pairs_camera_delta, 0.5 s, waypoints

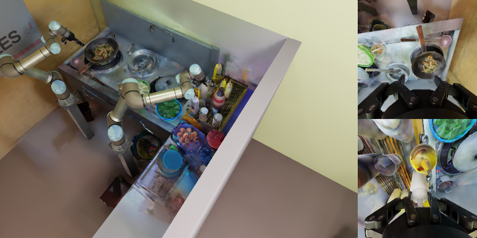R 214 -290 2092, 33 20 92, -70 -61 38, 48. L -875 -677 2269, 32 16 93, -75 -56 35, 88. Camera 1998, 0 -53 -85

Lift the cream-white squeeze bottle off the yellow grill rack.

R: position x=-7 y=-19 z=-25 grip=-40 | L: position x=+27 y=+10 z=-6 rotation rx=+0.9 ry=+2.7 rz=+0.9
